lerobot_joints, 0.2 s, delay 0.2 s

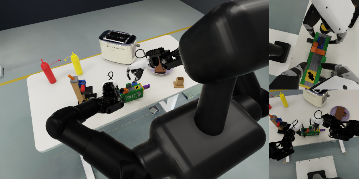R joints 109 -20 -28 85 -34 -3 -19, 462 -12 153, -12 52 -85, 98 22 0, 24, tips -21 118 184, -22 165 203, -34 117 152, -55 123 145, -76 129 139. L joints -81 29 10 -91 62 5 35, 470 64 82, -10 -45 -89, 98 -19 -1, 46, tips 20 123 171, 22 203 183, 30 145 130, 52 150 125, 74 154 119. Camera -105 274 811, 58 -31 -75, -47 -88 0
{"right_j1.pos": 109.2, "right_j2.pos": -19.8, "right_j3.pos": -28.0, "right_j4.pos": 84.8, "right_j5.pos": -34.5, "right_j6.pos": -3.0, "right_j7.pos": -19.1, "right_grip.pos": 26, "right_thumb_x.pos": -20.9, "right_thumb_y.pos": 117.6, "right_thumb_z.pos": 184.3, "right_index_x.pos": -22.2, "right_index_y.pos": 164.8, "right_index_z.pos": 203.0, "right_middle_x.pos": -33.8, "right_middle_y.pos": 117.4, "right_middle_z.pos": 151.8, "right_ring_x.pos": -54.9, "right_ring_y.pos": 123.2, "right_ring_z.pos": 145.2, "right_little_x.pos": -76.0, "right_little_y.pos": 129.3, "right_little_z.pos": 139.4, "left_j1.pos": -80.8, "left_j2.pos": 28.6, "left_j3.pos": 9.8, "left_j4.pos": -91.1, "left_j5.pos": 62.2, "left_j6.pos": 5.5, "left_j7.pos": 35.1, "left_grip.pos": 47, "left_thumb_x.pos": 20.1, "left_thumb_y.pos": 123.4, "left_thumb_z.pos": 171.1, "left_index_x.pos": 21.8, "left_index_y.pos": 203.0, "left_index_z.pos": 183.0, "left_middle_x.pos": 30.3, "left_middle_y.pos": 145.3, "left_middle_z.pos": 130.4, "left_ring_x.pos": 52.2, "left_ring_y.pos": 150.1, "left_ring_z.pos": 124.8, "left_little_x.pos": 73.5, "left_little_y.pos": 154.0, "left_little_z.pos": 119.0}

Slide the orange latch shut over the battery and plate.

{"right_j1.pos": 109.2, "right_j2.pos": -19.8, "right_j3.pos": -28.0, "right_j4.pos": 84.8, "right_j5.pos": -34.5, "right_j6.pos": -3.1, "right_j7.pos": -19.1, "right_grip.pos": 34, "right_thumb_x.pos": -20.9, "right_thumb_y.pos": 118.1, "right_thumb_z.pos": 184.2, "right_index_x.pos": -22.3, "right_index_y.pos": 164.2, "right_index_z.pos": 202.9, "right_middle_x.pos": -33.8, "right_middle_y.pos": 117.4, "right_middle_z.pos": 151.8, "right_ring_x.pos": -54.9, "right_ring_y.pos": 123.2, "right_ring_z.pos": 145.2, "right_little_x.pos": -76.0, "right_little_y.pos": 129.3, "right_little_z.pos": 139.4, "left_j1.pos": -81.8, "left_j2.pos": 27.7, "left_j3.pos": 11.6, "left_j4.pos": -72.4, "left_j5.pos": 70.4, "left_j6.pos": -5.6, "left_j7.pos": 1.9, "left_grip.pos": 0, "left_thumb_x.pos": 20.0, "left_thumb_y.pos": 122.6, "left_thumb_z.pos": 171.0, "left_index_x.pos": 21.7, "left_index_y.pos": 203.8, "left_index_z.pos": 182.9, "left_middle_x.pos": 30.3, "left_middle_y.pos": 145.3, "left_middle_z.pos": 130.4, "left_ring_x.pos": 52.2, "left_ring_y.pos": 150.1, "left_ring_z.pos": 124.8, "left_little_x.pos": 73.5, "left_little_y.pos": 154.0, "left_little_z.pos": 119.0}
